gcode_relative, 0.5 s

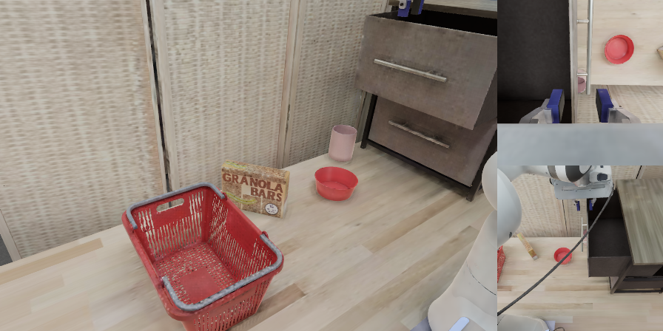R 430 -255 466, -1 -5 -100, 0 100 -5, 37. Camera -71 524 544, 71 -48 -51, -55 -83 3

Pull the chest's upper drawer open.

G91 G1 X-0.1 Y21.2 Z-27.3 A0.1 B0.0 C0.0 S36.4
